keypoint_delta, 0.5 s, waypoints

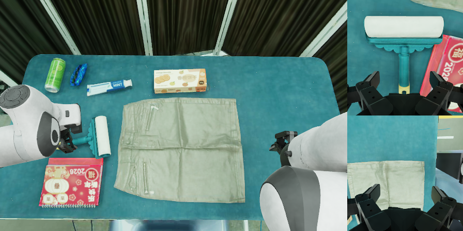R 260 563 78, 1 100 1, -7 1 -100, 85. L -359 788 223, 0 100 0, 22 0 -98, 85. Camera 885, 1 93 36, 100 -1 0

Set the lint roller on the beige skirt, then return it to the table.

L500547501497500516505500486
